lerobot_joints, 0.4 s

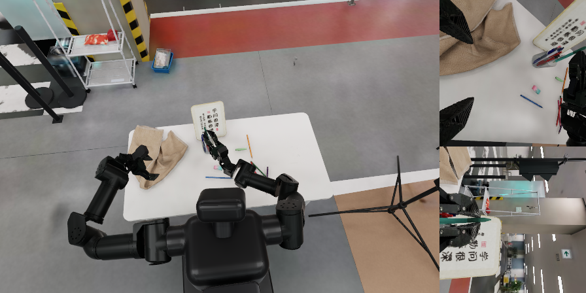R joints -42 -22 75 -76 -41 -22 -32, 618 32 201, 92 39 6, 39 -92 0, 10. L joints -18 71 -18 -109 25 37 -61, 445 312 169, 22 -53 -82, -93 -38 0, 95. Camera -156 10 1437, 48 -3 -88, -11 -99 -2
{"right_j1.pos": -42.0, "right_j2.pos": -22.5, "right_j3.pos": 74.9, "right_j4.pos": -75.8, "right_j5.pos": -41.2, "right_j6.pos": -22.4, "right_j7.pos": -32.4, "right_grip.pos": 11, "left_j1.pos": -18.4, "left_j2.pos": 70.7, "left_j3.pos": -18.0, "left_j4.pos": -108.9, "left_j5.pos": 24.8, "left_j6.pos": 37.0, "left_j7.pos": -60.6, "left_grip.pos": 100}

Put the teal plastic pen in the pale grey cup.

{"right_j1.pos": -38.5, "right_j2.pos": -16.1, "right_j3.pos": 75.1, "right_j4.pos": -60.3, "right_j5.pos": -39.6, "right_j6.pos": -31.7, "right_j7.pos": -27.4, "right_grip.pos": 6, "left_j1.pos": -18.4, "left_j2.pos": 70.7, "left_j3.pos": -18.0, "left_j4.pos": -108.9, "left_j5.pos": 24.8, "left_j6.pos": 37.0, "left_j7.pos": -60.6, "left_grip.pos": 100}
